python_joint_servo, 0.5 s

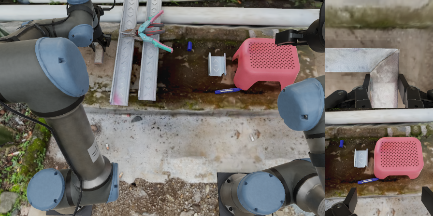R joints -73 -53 -113 -77 82 16, 370 -376 411, 47 0 -88, -2 -100 -1, 88. L joints -82 -116 -103 -50 91 7, 602 264 33, 0 1 -100, 1 -100 -1, 40. Camera -34 -37 973, 36 2 -93, 2 -100 -1
right.servo_j([-1.277, -0.931, -1.966, -1.343, 1.432, 0.273])
right.gripper.move(0.088)
left.servo_j([-1.431, -2.028, -1.804, -0.873, 1.584, 0.113])
left.gripper.move(0.040)

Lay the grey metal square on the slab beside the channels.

left.servo_j([-1.429, -2.057, -1.814, -0.840, 1.584, 0.114])
left.gripper.move(0.006)
